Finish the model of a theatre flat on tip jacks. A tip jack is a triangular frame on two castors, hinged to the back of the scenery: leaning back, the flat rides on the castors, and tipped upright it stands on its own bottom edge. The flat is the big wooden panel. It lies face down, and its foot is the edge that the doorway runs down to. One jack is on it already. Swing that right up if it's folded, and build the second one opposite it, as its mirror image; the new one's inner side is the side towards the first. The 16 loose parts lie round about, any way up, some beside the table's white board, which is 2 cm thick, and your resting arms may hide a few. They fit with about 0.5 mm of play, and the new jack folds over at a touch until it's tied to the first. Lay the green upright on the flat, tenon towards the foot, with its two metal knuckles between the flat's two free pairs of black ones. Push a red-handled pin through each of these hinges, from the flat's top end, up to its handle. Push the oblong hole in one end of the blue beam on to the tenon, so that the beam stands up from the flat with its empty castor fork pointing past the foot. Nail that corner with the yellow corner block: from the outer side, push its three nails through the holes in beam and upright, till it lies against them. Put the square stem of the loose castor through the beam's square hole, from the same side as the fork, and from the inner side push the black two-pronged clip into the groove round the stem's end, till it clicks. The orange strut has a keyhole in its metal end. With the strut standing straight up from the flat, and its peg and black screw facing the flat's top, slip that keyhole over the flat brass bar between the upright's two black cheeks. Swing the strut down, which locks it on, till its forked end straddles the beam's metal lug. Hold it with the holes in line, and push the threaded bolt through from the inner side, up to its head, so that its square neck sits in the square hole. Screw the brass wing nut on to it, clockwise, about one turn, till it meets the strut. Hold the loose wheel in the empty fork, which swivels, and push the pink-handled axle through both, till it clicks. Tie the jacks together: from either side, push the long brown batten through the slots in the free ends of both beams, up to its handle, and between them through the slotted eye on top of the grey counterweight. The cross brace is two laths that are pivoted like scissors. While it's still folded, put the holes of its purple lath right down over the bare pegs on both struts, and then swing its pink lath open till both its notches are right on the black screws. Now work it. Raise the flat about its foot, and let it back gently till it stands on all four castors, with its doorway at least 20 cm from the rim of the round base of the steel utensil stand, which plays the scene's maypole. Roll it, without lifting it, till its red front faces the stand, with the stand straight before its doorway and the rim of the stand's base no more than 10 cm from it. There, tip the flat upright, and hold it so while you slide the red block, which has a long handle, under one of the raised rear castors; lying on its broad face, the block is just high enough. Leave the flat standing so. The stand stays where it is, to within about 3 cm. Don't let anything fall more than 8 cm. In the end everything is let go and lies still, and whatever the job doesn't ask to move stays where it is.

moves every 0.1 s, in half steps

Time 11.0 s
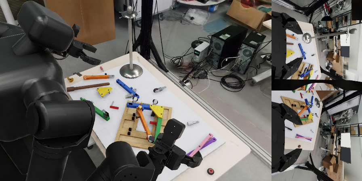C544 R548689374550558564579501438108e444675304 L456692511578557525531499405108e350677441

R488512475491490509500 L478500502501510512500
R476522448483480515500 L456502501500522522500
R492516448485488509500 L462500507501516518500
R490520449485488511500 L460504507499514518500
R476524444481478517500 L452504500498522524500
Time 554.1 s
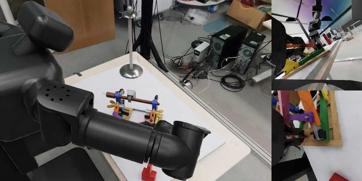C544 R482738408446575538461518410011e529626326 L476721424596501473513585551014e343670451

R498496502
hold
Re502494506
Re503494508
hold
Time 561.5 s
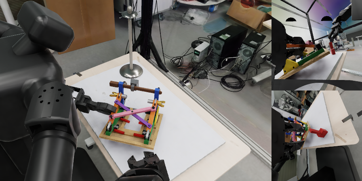C544 R505705369486570570404509473042e469616265 L478708433596501472504598519014e342664463

R508492475500538504508 L516452555466498507490
R506492477500538506506e443474492 L517456559467500509490e514478557
R508492475500538506500e450468496 L519460563469500508490e519476559
R504492474498538504500 L519466563469500508490
R506494473498538504500 L519470567467500509490
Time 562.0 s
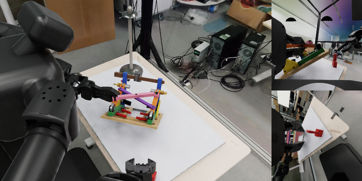C544 R507703363509570571400504508049e454612264 L482698447596500472496599485014e346660475

R510506475500538506500 L519476569469500508490
R514522473500538506500e474488502 L519478571469500510490
R514544475500532506500e504498500 L519484569471500510490
R514564475498524506500 L519490567473500508490
R511554483498516504500 L516494549480498506490
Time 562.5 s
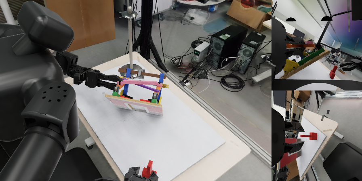C544 R511711357525571566406501534049e450612264 L486694461596500472488590458014e351659482

R504522496500506502500 L516498551478498506490
L517498563471500508490e534502525
L522504577467500509490e542506525
L522508575467500511490
L521510571469498508490
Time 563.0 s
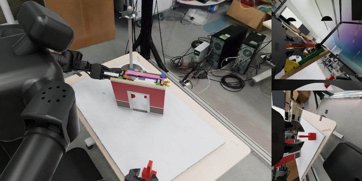C544 R511714357526571565407500537049e450614264 L490695477596499473481571432014e360661486

L517512563473500508490
L517514559475500508490
L516516555474498506490
L514516549476498506490
L513514543478500506490
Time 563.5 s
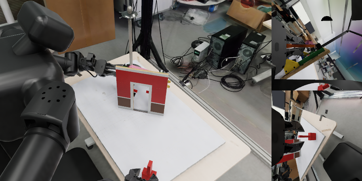C544 R511714357526571566407500537049e451614264 L494700489596499473477550416014e369666485

L513508539482500503490
L509506537484500505490
L504502526492500503490
L504502524494498502490
L506504524490498503490
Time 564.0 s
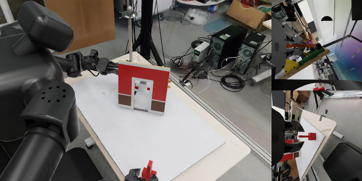C544 R511714357526571566407500537049e451614264 L496701495596499473476538411014e374668485

L504502520494500502490
L503502516494500502490
L503502518494500502490
L503502518494500502490
L503502518494498502490
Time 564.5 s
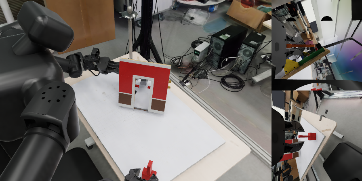C544 R511714357526571566407500537049e451614264 L496702498596499473475532409014e376669485

L503502518494498502490
L501500514
L501500514496500500490
L501500512
L501500510
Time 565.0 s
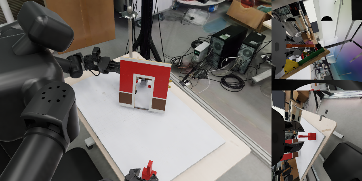C544 R511714357526571566407500537049e451614264 L497703500596498473475528407014e377670484

L499498508
L499498508
L499500508
L499498508
L499498508
L499500508
L499500508
L499498508
L499498508
L499498508
L499498508
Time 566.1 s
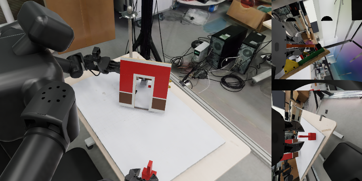C544 R511714357526571566407500537049e451614264 L497703500596498473475528407014e377670484

R505514514500500500490 L494500504502496500490
R512528529500500500490 L492500503502492500490
R511532537502498500493 L483500493500486500490
R509532535 L477500486500482502490
R506530530 L472502478500480502490
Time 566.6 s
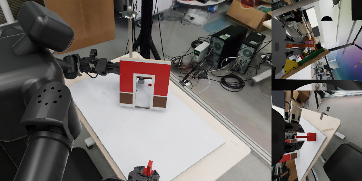C544 R514720363526570566407501537041e460620264 L494703500599499487487529405014e369667484

R506526526e551514506 L472502474500478500490
R506522522e549510506 L472502470500478500490
R502524520 L471502468498478500490
R499514512 L473500468498478500490
R498504506 L473502468500476500490
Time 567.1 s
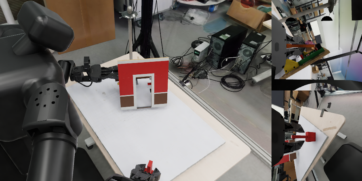C544 R516725368526570566407500536041e469624266 L488703494599498510510529405014e357664481

R498502502500500502460 L475502468500476500490
R498502500500500502460 L477502468498478502490
R498502498498500500470 L479500467498478500490
R498502498498500500486 L479500465500478500490
R498502500500500500486 L481502463500476500490
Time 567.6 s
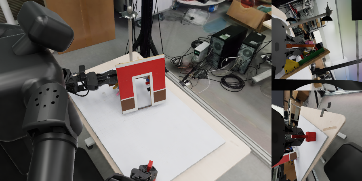C544 R516725368526571566407500537014e469624266 L482703488595498533532529410014e350664474

R498502500500500500486 L483500463500476500490
L485500463498476500490e489516465
L487502463498476500490e493518462
L491502461498478500490
L491502465498482500490
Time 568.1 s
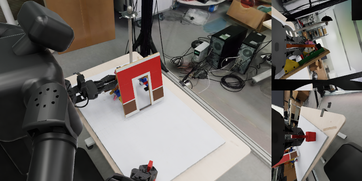C544 R516725368526570566407500537014e469624266 L479703480585499553551529419014e348669464

L494500472500488500490
L496500478500490500490
L496502480500490500490
L497502482500490500490
L499502482500492500490
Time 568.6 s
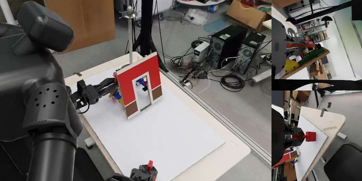C544 R516725368526570566407500537014e469624266 L478703476579498561559529425014e349672457

L499502486
L499500488500496500490
L499500486500492502490
L499500488
L499502492
